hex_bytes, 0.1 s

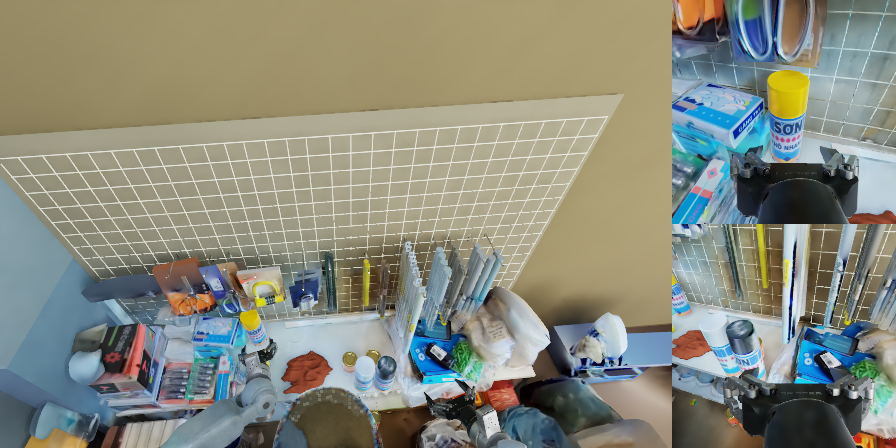R 275 1085 384, -29 56 77, 93 -1 36, 104. L -317 1157 565, -25 54 80, 95 -2 31, 86. Camera 1283, -2 71 70, 100 3 0

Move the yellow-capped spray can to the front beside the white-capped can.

80080080080080080000080C7E881581A7FD8032C3
